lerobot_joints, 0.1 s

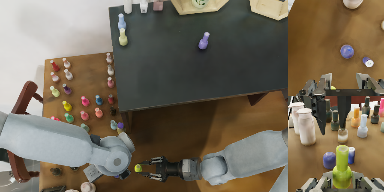R joints -163 -40 56 119 45 24 15, 238 -16 63, 20 86 -46, 97 -23 0, 29. L joints -39 -66 95 -129 35 -40 48, 237 48 116, -1 1 -100, 89 45 0, 40. Camera 114 -19 995, 42 -6 -91, -14 -99 0
{"right_j1.pos": -162.9, "right_j2.pos": -39.8, "right_j3.pos": 56.1, "right_j4.pos": 119.0, "right_j5.pos": 44.9, "right_j6.pos": 23.7, "right_j7.pos": 14.7, "right_grip.pos": 28, "left_j1.pos": -39.1, "left_j2.pos": -66.3, "left_j3.pos": 95.3, "left_j4.pos": -129.2, "left_j5.pos": 35.3, "left_j6.pos": -39.9, "left_j7.pos": 47.9, "left_grip.pos": 39}

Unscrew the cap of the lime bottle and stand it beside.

{"right_j1.pos": -166.8, "right_j2.pos": -45.6, "right_j3.pos": 56.0, "right_j4.pos": 115.1, "right_j5.pos": 45.4, "right_j6.pos": 25.8, "right_j7.pos": 18.4, "right_grip.pos": 0, "left_j1.pos": -39.7, "left_j2.pos": -69.8, "left_j3.pos": 95.8, "left_j4.pos": -128.1, "left_j5.pos": 39.6, "left_j6.pos": -41.1, "left_j7.pos": 43.8, "left_grip.pos": 40}
